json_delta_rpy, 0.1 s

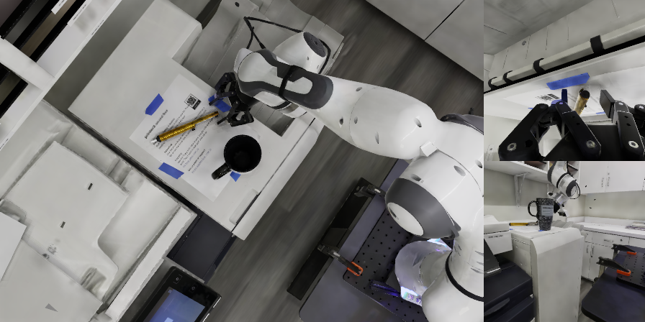R 666 -47 19, 38 57 -73, -83 56 0, 51. Camera 466 154 1268, 6 -10 -99, -84 -54 0

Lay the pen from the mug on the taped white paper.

{"arm": {"position": {"x": -0.8, "y": -0.7, "z": 5.0}, "grip": 0.57}}
